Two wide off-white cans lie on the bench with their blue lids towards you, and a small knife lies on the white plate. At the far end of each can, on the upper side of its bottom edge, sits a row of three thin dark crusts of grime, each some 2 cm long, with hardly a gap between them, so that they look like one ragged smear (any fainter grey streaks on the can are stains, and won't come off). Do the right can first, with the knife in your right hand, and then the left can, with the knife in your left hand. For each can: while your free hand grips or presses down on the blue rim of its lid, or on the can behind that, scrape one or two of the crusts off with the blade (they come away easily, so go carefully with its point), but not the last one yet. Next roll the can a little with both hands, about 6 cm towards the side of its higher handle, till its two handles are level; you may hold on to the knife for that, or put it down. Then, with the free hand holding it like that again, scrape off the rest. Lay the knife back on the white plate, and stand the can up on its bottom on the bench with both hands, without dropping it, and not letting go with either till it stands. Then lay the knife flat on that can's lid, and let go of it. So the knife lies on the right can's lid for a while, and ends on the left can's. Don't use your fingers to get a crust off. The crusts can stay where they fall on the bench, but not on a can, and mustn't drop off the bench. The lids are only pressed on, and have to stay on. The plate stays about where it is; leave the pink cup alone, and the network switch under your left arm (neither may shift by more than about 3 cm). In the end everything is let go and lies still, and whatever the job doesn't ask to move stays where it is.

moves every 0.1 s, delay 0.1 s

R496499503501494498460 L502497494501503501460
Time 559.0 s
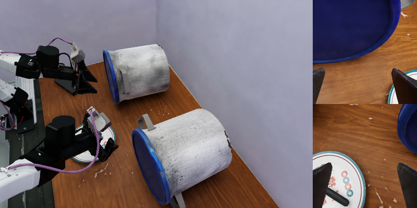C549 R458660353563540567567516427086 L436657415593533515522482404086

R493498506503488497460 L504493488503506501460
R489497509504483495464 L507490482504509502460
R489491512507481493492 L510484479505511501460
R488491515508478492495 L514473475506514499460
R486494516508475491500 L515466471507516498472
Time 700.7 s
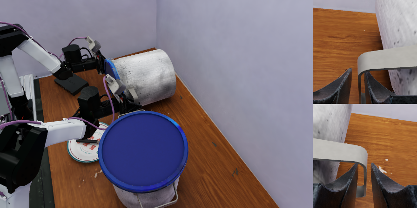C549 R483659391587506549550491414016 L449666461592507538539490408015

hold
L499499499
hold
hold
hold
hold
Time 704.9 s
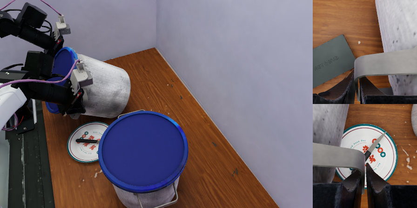C549 R437642369560572536549503413003 L403643439562575525542496409003

R535476515503500498498 L532480512495501510498
R539478518504499496498 L533484512494501510498
R542481521504500494498 L536487513495500508498
R545483523505500493498 L538490514495500506498
R547483524506501491498 L541491515497500502498
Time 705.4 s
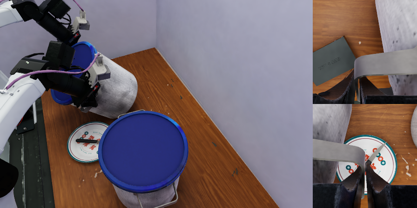C549 R448640374556575535547506412003 L413640444547586519541497409003

R549483525508501490498 L544492516
R552482526509502487498 L547494518499500497498
R555481527510503485498 L551494519500500495498
R556486526510504484498 L553497520500500493498
R556492525509506484498 L554498521501500492498
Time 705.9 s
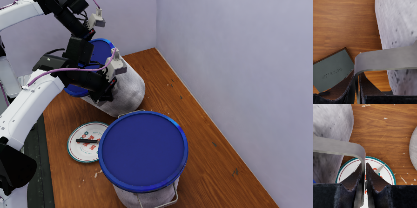C549 R461640381558572538548507413003 L426640450543589517542497409003

R553495522509506484498 L553501520501500492498
R550497520509506485498 L551502519501500492498
R538494514508505488498 L539500513500500493498
R534493513508505489498 L535501511500500493498
R530490512508505490498 L530501510499500494498
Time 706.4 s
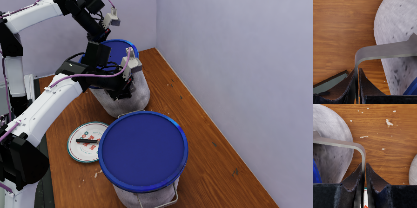C549 R476643387566564540547507412003 L440643457545587518542497409003

R527489511508505490498 L527500508499499495498
R524492509506504492498 L525502508499499496498
R519494506505504494498 L520503505498499497498
R515494505504503495498 L516502503498499497498
R511495503503503496498 L512503502497499498498
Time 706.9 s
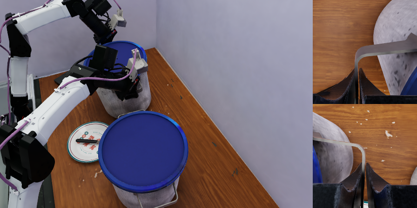C549 R481646390569560541547506412003 L446646460546587519542497409003

R508497501502503497498 L508503500497499499498
R505498500501503498498 L506503499497499500498
R504501499500503498498 L504504498496499500498
R503499499 L503503498496499500498
R503498498500502499498 L503501498497499500498
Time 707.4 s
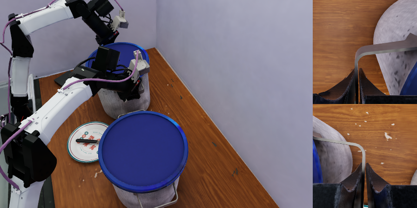C549 R483648390569560540546505412003 L447647460545587518542497409003

R502499498 L503500497497499500498
R502498498 L503499497
R502497498 L502497498
R502496499 L502495499
R502495499 L503495499
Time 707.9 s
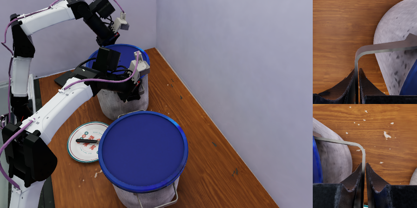C549 R483649390569561539546504412003 L447649460544588517542497409003

R502495499 L503495499
R502495499 L503495499
R502496499 L503495499
R502496499 L503495499
R502496499 L503495498
R502496499 L503495499499500497498
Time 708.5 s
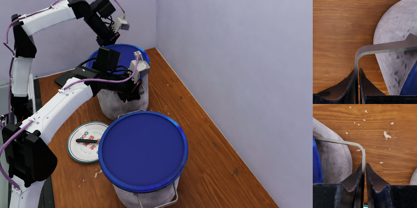C549 R483649390569561539546504412003 L447649460543589516542496409003

R502496499 L502495499499500497498
R502496499 L502495499
R502496499 L503495498
R502496499 L503495497
R501496499 L503495498
R501496499 L503495498
R501496499 L503495499
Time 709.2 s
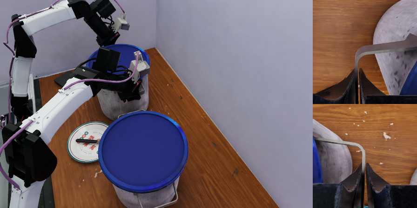C549 R483649390570560539546504411003 L447649460543589516543496410003

R501496499 L503496498
R501496499 L503496498
R501496499 L503496498
R500497499 L503496499
R500497499 L502496499
R500497499 L503496499
R500497499 L503496499
R500497499 L502496499
R501497497500500500514 L500497502500500499514
R502497496500500500510 L498497505500500500510
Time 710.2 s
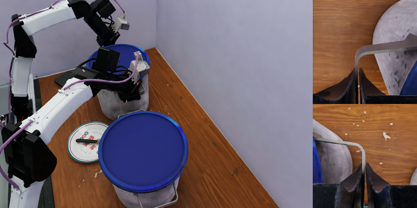C549 R483649390570560538545505411003 L447649459544589516543495410003

R502497496500499500509 L497498505501500501508
R500503497497497501500 L487508507503500508500
R496505500496496500500 L485512505504501509500
R495502502496496498500 L485511506506501509500
R491489500498495492500 L481499504509503504500
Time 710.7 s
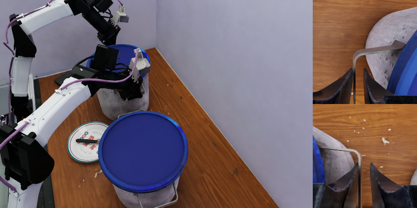C549 R485643389573556539542509410013 L451643460553583514542488410013

R486476497499495487500 L476488503512504501500
R480466492499495484500 L469482498513505499500
R477457490499494482500 L465481496514505499500
R475462487498493483500 L464493494514505502500
R473474486496492486500 L464506492512504504500
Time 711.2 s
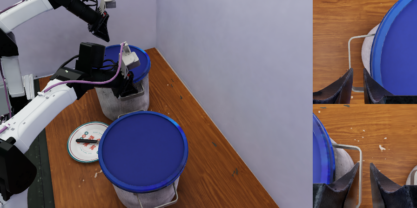C549 R481631385580543542542509410013 L447625455570569518535488407012

R472490485494491490500 L465518489510503507500
R471499485492491493500 L464524487509501507500
R471506482491490496500 L464528485509500508500
R471507480490490498500 L464530482508499508500
R470508477490490498500 L466532481508499508500
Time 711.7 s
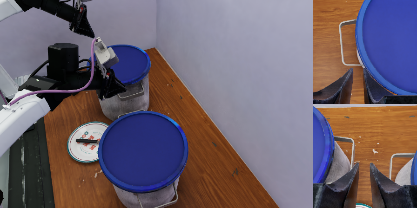C549 R473620374583532545545508411013 L435615445580556518528491404012

R470509476489490499500 L467534482507498508500
R469512474488489499500 L471539481507497508528
R469512474488489499500 L475542481506496508528
R469515472487489499500 L483548481506496508520
R468515473486489499500 L488553483506494508500
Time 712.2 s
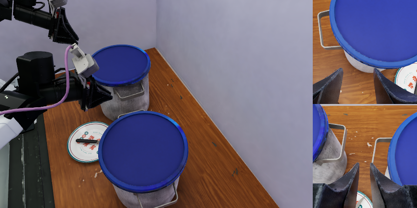C549 R464614360583528549548509413013 L423612429589544514519492402039

R473517473486490499500 L496559485506494509500
R477519473485490499500 L501562486506493510500
R483522473484490499527 L504562488507492509500
R486523475484490500527 L506562489507491509500
R489524476484490500521 L506562489508491508500
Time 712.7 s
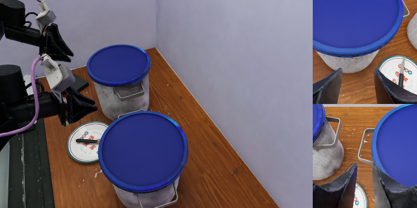C549 R456608345582523552551511415029 L421618411593536503507490401040

R492525477484489500500 L506560489509490507500
R497528476484490500500 L508560490510490507500
R500529477484490500500 L508561490510490507500
R501529480484490500500 L510561492511489506500
R501529483484490501500 L510563492512489506500
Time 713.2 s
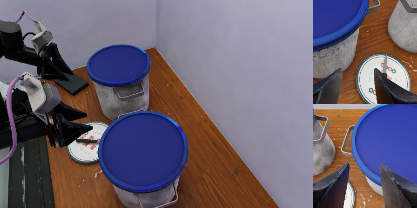C549 R456606330583519552551510415040 L422627394595529493497487401040

R500529490484490501500 L510564493513490505500
R499529495485489502500 L511565494513489505500
R499530502484489503500 L512567495513489503500
R499530506484489503500 L512568494513490502500
R499529513484490504500 L510569494513490500500
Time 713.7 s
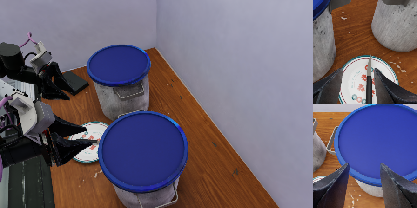C549 R458606320584516551551510414040 L424636380597522486489486402040

R499531517484490504500 L510568494513490499500
R498530518484490504500 L508569496513490500500
R498529517485490504500 L507567499514490500500
R498528516485491504500 L506568504514489501500
R498528516485491504500 L504570507515489502500
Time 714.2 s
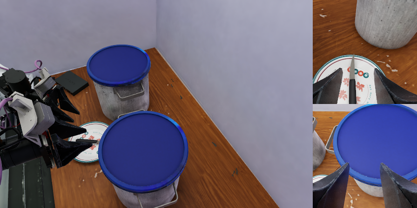C549 R458606319584516552552509415040 L427651367597515479481486403040

R498528516485491504500 L502561515516488503500
R498525514487492504500 L500558520516487504500
R498519511490494503500 L500554524516487504500
R497510505495496501500 L499559524517487506500
R497502502 L496562527518487508500
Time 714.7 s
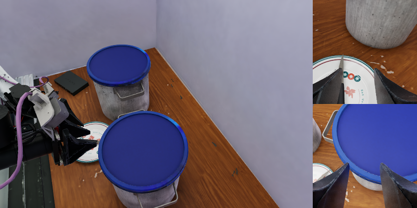C549 R459614323579527555557500418040 L430660360597510476478486404040

R498495498 L495558529518487509500
R499494498 L495554532518487509500
R500496499 L495554533518486509500
R501498501 L494557534519486511500
R501499501 L493558534519487511500
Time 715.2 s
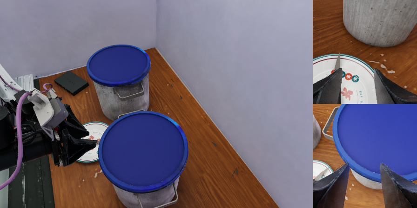C549 R458614323579527556558499418040 L432665358597509476477486404040

R502499501 L493556536519486511500
R502499501 L493555536519486511500
R501499501 L492553535519487512500
R501499501 L491550534519487511500
R501499501 L491548535519487511500
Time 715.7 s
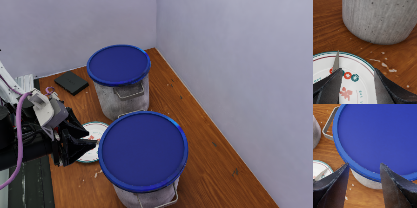C549 R458614323579527556558499418040 L433668358597509476477486404040

R501499501 L491548535519486511500
L490549535520487512500
L490550535520487512500
L490550535520487512500
L490550535520487512500
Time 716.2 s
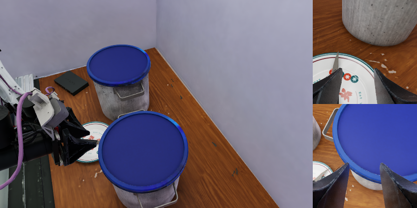C549 R458613323579526555557499418040 L433668358597508476477486404040

L491545534518487511500
L494532529514488508500
L498516523509489504500
L500506517505491502500
L501502513502493500500
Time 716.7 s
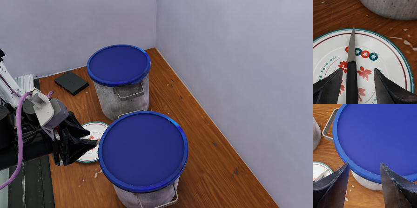C549 R458613323579526555557499418040 L430680364596521484483499401040

L501500508501495500500
L501498505499497499500
L501497502
L501497499
L501498499
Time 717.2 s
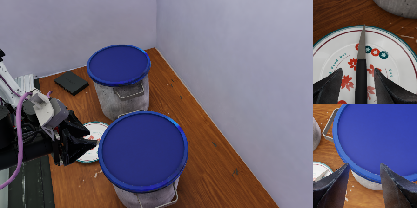C549 R458613323579526555557500418040 L430680367597522490489502401040

L501498499
L501498498
L501497498
L501498498
L501498498
L501498499
L501498499
L501498499
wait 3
L509503495498501497500
L518506492496501494500
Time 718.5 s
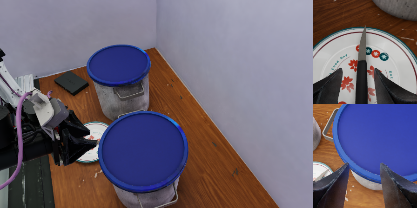C549 R458613323579526555557500418040 L430680367597521490489501401040

L520516492497500496500
L519518492498500497500
L515509492498500496500
L511506493498501496500
L507502496499500497500
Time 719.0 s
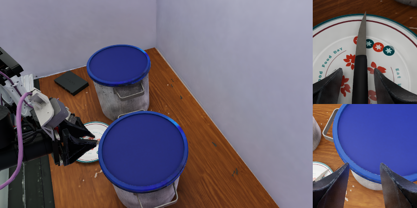C549 R458613323579526555557500418040 L434690366597522490490501401040

L504502497
L503501498501500501460
L503501498502500501460
L502501498502500501474
L502501498502500501484
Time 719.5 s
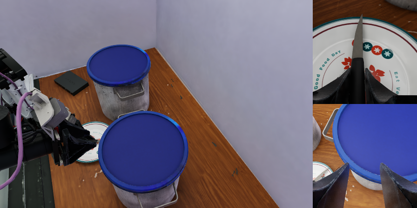C549 R458613323579526555557500418040 L434690366597520490490500401017

L503501498502500502484
L504499497502500502484
L502478498503500504490
L500456500504500505490
L498436503503500504490
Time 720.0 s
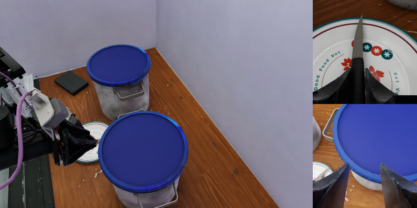C549 R458613323579526555557500418040 L435688366597522490490501401017

L498430504503501503490
L492445510505501507490
L486459515508501511490
L481461519508501511490
L480456520507501509490
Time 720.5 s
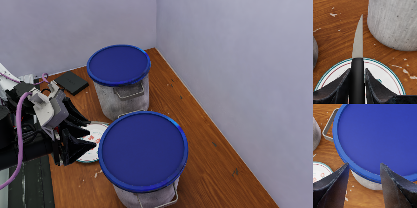C549 R458613323579526555557500418040 L434657368598517489490497401017

L480451521506502508490
L481450520505503507490
L490452525506505509490
L499455529507506511490
L511461536506506510490
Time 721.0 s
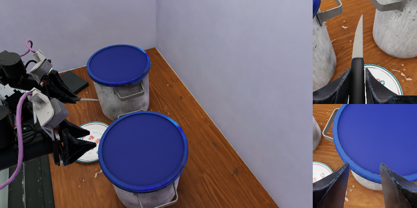C549 R458613323579526555557500418040 L430633377598519490490497401017

L516466537505507509490
L518479532504508508490
L518484526503509506490
L518484520503509504490
L521485520502508501490
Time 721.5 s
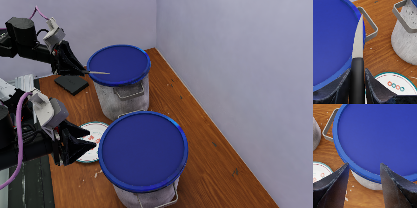C549 R458613323579526555557500418040 L438620395596526492492499400017

L525485522502507498490
L527487524502505497490
L529490526502504497490
L532487526502504495490
L531486526502504494490
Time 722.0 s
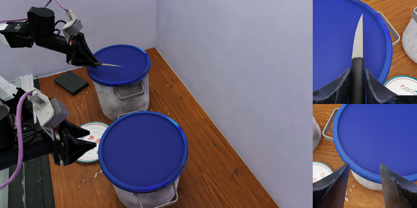C549 R458613323579526555557500418040 L447621407595530491491498400017

L524484517503504493490
L521484514503504493490
L519483511503504493490
L519482513503503493490
L518484513503502494490
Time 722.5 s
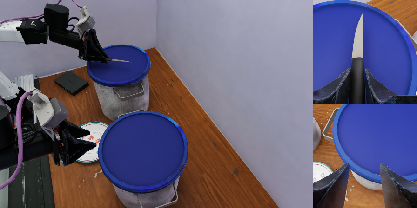C549 R458613323579526555557500418040 L454622415595530490491497400017

L516485510503502494490
L514485508503503494490
L513484507503503494490
L512485507503502494490
L512485507503502495490
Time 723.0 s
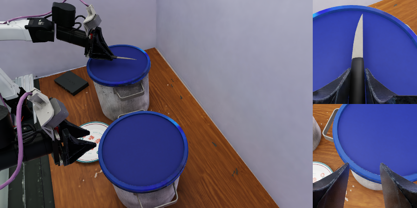C549 R458613323579526555557500418040 L458623420595530491491497400017

L510484504503502495490
L508485503502502495490
L504488501502502496490
L503489500502502496490
L504489500502502496490
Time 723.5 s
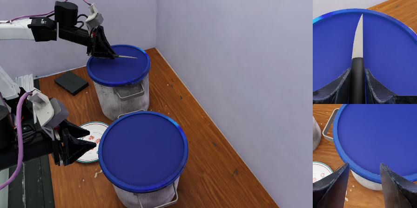C549 R458613323579526555557500418040 L460622421595530491491497400017

L504489500502502496490
L504489500502502496490
L504489500502502496490
L504489500502501496490
L504489500502501496490
L503490500502501497490
L502492500
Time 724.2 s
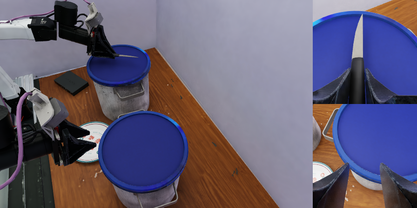C549 R458613323579526555557500418040 L460621421595528490490498401017

L501496500
hold
L500503500
L500503500
L500502500
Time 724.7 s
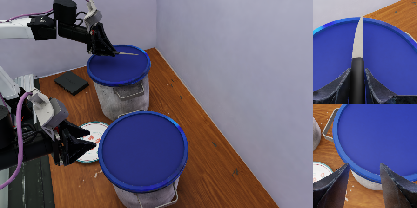C549 R458613323579526555557500418040 L461619421596526489489499401017

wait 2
L499506500500500498490
L498511501501500496490
L498521500501500497490
L496531500500500500490
L495522499500500501490
L496512499500500500490
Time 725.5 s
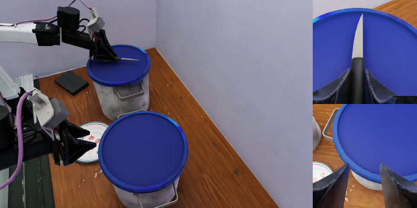C549 R458613323579526555557500418040 L461627421596527489489499401017

L496505499500500500520
L496504499500500500520
L495506499500500500518
L495506499
L495507499
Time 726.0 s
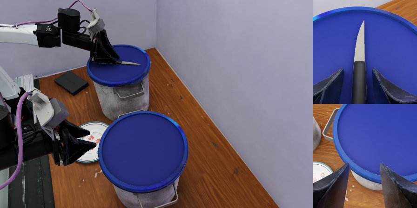C549 R458613323579526555557500418040 L462627421596526490489500401035

L494508499
L494507499
L494499499
L495493499
L493487499
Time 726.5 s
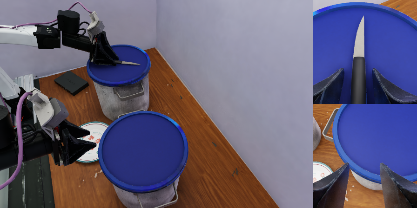C549 R458613323579526555557500418040 L461628421596526490489500401035

L490483500
L484472500
L479460500
L469460500500501501500
L459469500
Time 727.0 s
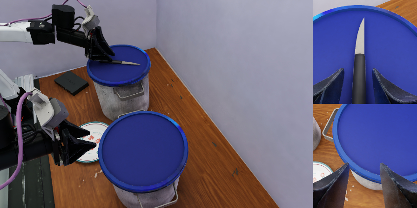C549 R458613323579526555557500418040 L456622422596526490490500401035

L465486499499502503500
L465493499499502504500
L469499498498502505500
L469503499498501506500
L472503499498501505500
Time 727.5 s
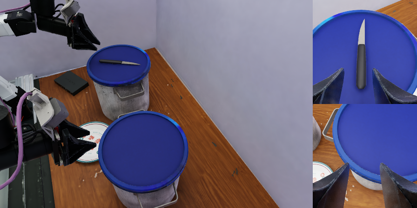C549 R458613323579526555557500418040 L443611423597523490490501401035

L476504497498501504500
L481507497498502505500
L485509498498501505500
L488509498498501505500
L489508499498501505500
